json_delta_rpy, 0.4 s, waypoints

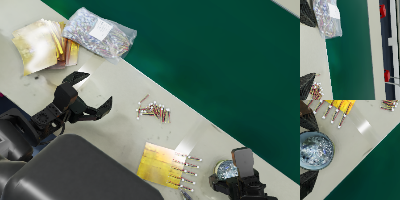R 304 -234 45, 21 23 -95, 73 -68 -1, 81. L 287 235 138, 84 -10 -54, -14 -99 -3, 95. Camera 155 -38 1164, 17 12 -98, 60 -80 0

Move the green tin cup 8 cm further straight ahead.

{"right": {"position": {"x": 31.8, "y": -0.9, "z": -16.8}, "rotation": {"roll": 0.1, "pitch": -0.3, "yaw": 0.1}, "grip": 0.77}}
